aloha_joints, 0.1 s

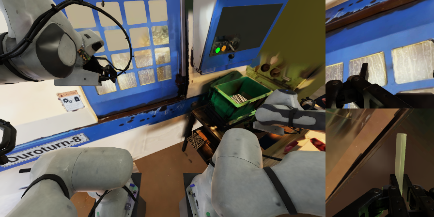R joints 62 -49 -115 -132 -68 131 16, 319 -576 19, -4 0 -100, 35 94 -1, 12. L joints 1 -62 9 -160 5 126 4, 349 262 399, 46 -2 -89, 0 100 -2, 88. Camera -107 -4 700, 69 0 -72, 0 -100 0
[0.017, -1.085, 0.151, -2.795, 0.079, 2.197, 0.064, 1.00, 1.078, -0.861, -2.010, -2.306, -1.195, 2.279, 0.275, 0.13]

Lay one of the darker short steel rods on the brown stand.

[0.017, -1.085, 0.151, -2.795, 0.079, 2.197, 0.064, 1.00, 1.107, -0.893, -2.040, -2.292, -1.232, 2.325, 0.310, 0.34]
